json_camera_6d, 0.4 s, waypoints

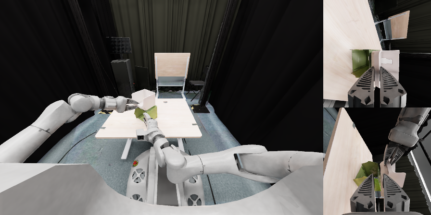R -120 64 662, -42 -42 81, 9 -90 -42, 35. L -186 -19 699, 55 1 83, 29 -94 -18, 20. Base. Camera 554, 0 -84 -55
{"right": {"position": [-0.120, 0.064, 0.662], "rotation": [-0.904, 0.107, -0.414, 0.086, -0.902, -0.422], "gripper": 0.035}, "left": {"position": [-0.186, -0.019, 0.699], "rotation": [-0.780, -0.342, 0.524, 0.291, -0.940, -0.180], "gripper": 0.020}, "base": [0.000, 0.000, 0.000]}

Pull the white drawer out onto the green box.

{"right": {"position": [-0.125, 0.068, 0.663], "rotation": [-0.910, 0.146, -0.387, 0.060, -0.879, -0.473], "gripper": 0.036}, "left": {"position": [-0.184, -0.017, 0.705], "rotation": [-0.781, -0.343, 0.522, 0.295, -0.939, -0.176], "gripper": 0.000}, "base": [0.000, 0.000, 0.000]}
